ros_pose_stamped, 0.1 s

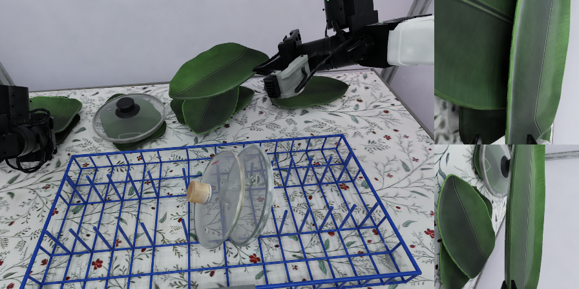R 530 -115 182, 38 83 -41, 26 33 91, 2. L 523 385 43, 76 20 -62, 64 -3 77, 36. Camera 37 -11 486, 69 -1 -73, -6 -100 -3
right_pose: {position: {x: 0.5300, y: -0.1152, z: 0.1821}, orientation: {x: 0.222, y: 0.810, z: 0.536, w: 0.091}}
right_gripper: {position: 0.0020}
left_pose: {position: {x: 0.5233, y: 0.3854, z: 0.0430}, orientation: {x: 0.615, y: 0.657, z: 0.369, w: 0.233}}
left_gripper: {position: 0.0359}

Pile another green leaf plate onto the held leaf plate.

right_pose: {position: {x: 0.5301, y: -0.1152, z: 0.1821}, orientation: {x: 0.221, y: 0.810, z: 0.536, w: 0.091}}
right_gripper: {position: 0.0000}
left_pose: {position: {x: 0.5246, y: 0.3856, z: 0.0431}, orientation: {x: 0.606, y: 0.665, z: 0.371, w: 0.231}}
left_gripper: {position: 0.0360}
